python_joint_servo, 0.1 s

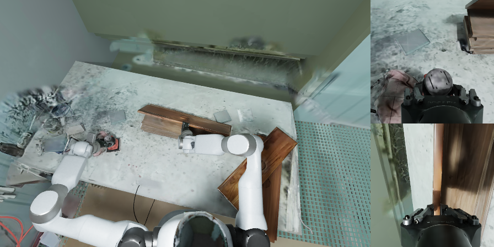R joints -137 -89 69 89 -86 29 -33, 669 20 208, 78 9 -62, -62 20 -76, 15. L joints 134 16 -66 -75 -87 26 19, 578 523 149, 55 -16 -82, -27 -96 0, 63. Camera 55 40 1355, 47 -2 -88, -3 -100 1
right.servo_j([-2.393, -1.560, 1.207, 1.545, -1.501, 0.498, -0.571])
right.gripper.move(0.015)
left.servo_j([2.335, 0.271, -1.148, -1.307, -1.523, 0.451, 0.340])
left.gripper.move(0.063)

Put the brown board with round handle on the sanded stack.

right.servo_j([-2.478, -1.526, 1.263, 1.537, -1.557, 0.538, -0.613])
right.gripper.move(0.000)
left.gripper.move(0.022)
